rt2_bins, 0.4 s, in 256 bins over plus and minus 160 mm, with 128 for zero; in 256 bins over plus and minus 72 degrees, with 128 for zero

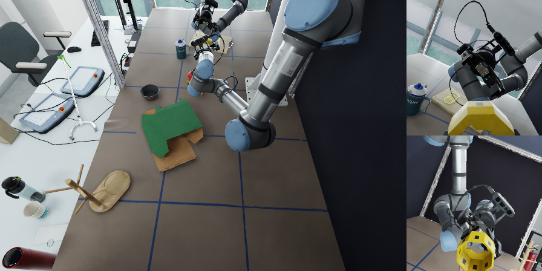R 417 -103 369, 0 100 -3, 92 1 39, 87. L 402 30 346, -1 -97 -23, -90 -9 42, 70. Camera 397 1103 1008, 1 -57 -82, -100 -3 1

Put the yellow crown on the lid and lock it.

0 128 128 128 128 128 128 1 133 123 133 119 126 128 169
